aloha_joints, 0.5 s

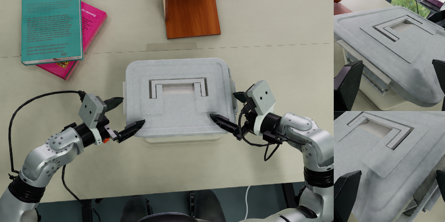R joints -32 -65 -18 -14 80 73 22, 294 -138 185, 54 70 -47, 64 -70 -30, 82. L joints -38 70 -10 -25 -97 42 -9, 291 79 189, 49 -82 -28, -76 -56 33, 79. Camera 78 7 918, 28 -1 -96, -5 -100 0
[-0.662, 1.223, -0.173, -0.440, -1.694, 0.726, -0.164, 0.97, -0.556, -1.129, -0.315, -0.248, 1.401, 1.273, 0.377, 1.00]

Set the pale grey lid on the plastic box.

[-0.853, 1.143, -0.249, -0.416, -1.766, 0.896, -0.013, 0.97, -0.562, -1.187, -0.282, -0.222, 1.415, 1.247, 0.382, 1.00]
